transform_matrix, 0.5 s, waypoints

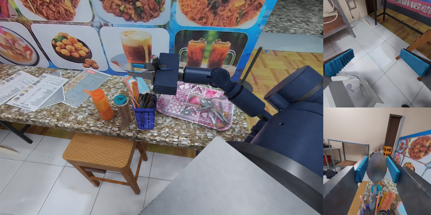R 538 -285 354, 75 66 4, 65 -75 12, 35. L 579 421 -158, 75 1 -66, -1 -100 -3, 91. Base. Head -42 50. Camera 133 -55 682, 48 -43 -76, -67 -74 -1
right matrix: -0.110 0.652 0.750 0.538 0.064 -0.749 0.660 -0.285 0.992 0.120 0.041 0.354; gripper: 0.035
left matrix: 0.663 -0.014 0.749 0.579 -0.029 -1.000 0.007 0.421 0.748 -0.026 -0.663 -0.158; gripper: 0.091
base: 0.000 0.000 0.000
head: -0.734 0.872

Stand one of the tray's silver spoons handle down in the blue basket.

right matrix: -0.111 0.652 0.750 0.538 0.064 -0.749 0.660 -0.284 0.992 0.121 0.041 0.334; gripper: 0.000
left matrix: 0.663 -0.014 0.749 0.580 -0.029 -1.000 0.007 0.421 0.748 -0.027 -0.663 -0.158
head: -0.731 0.871
